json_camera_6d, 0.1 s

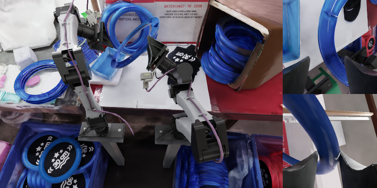R 27 -208 709, -81 -59 -5, 12 -8 -99, 37. L -169 -233 875, 69 9 72, 72 -9 -69, 62. Camera 872, -4 -53 -84
{"right": {"position": [0.027, -0.208, 0.709], "rotation": [-0.575, 0.806, -0.137, 0.120, -0.082, -0.989], "gripper": 0.037}, "left": {"position": [-0.169, -0.233, 0.875], "rotation": [-0.005, -0.992, 0.127, 0.723, -0.091, -0.685], "gripper": 0.062}}

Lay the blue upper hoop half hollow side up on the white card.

{"right": {"position": [0.027, -0.208, 0.709], "rotation": [-0.576, 0.806, -0.137, 0.120, -0.082, -0.989], "gripper": 0.000}, "left": {"position": [-0.155, -0.224, 0.893], "rotation": [-0.014, -0.984, 0.179, 0.718, -0.134, -0.683], "gripper": 0.062}}
